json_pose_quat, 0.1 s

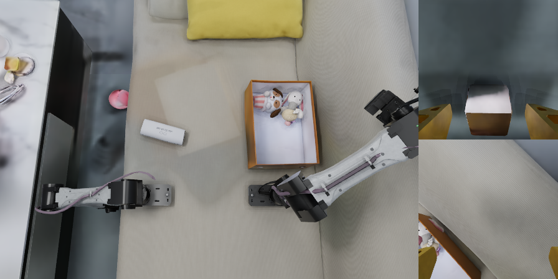R 176 -462 752, 40 -37 -84, -68 -73 0, 94. L -11 332 23, -1 -25 -97, 100 -7 0, 60. Camera -54 2 1478, 23 0 -97, 0 -100 0
{"right": {"position": [0.176, -0.462, 0.752], "rotation": [0.106, 0.892, -0.350, 0.265], "gripper": 0.094}, "left": {"position": [-0.011, 0.332, 0.023], "rotation": [0.087, 0.726, 0.676, -0.089], "gripper": 0.060}}

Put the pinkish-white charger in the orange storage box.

{"right": {"rotation": [0.105, 0.893, -0.349, 0.265]}, "left": {"position": [-0.011, 0.333, 0.023], "rotation": [0.087, 0.726, 0.676, -0.090], "gripper": 0.050}}
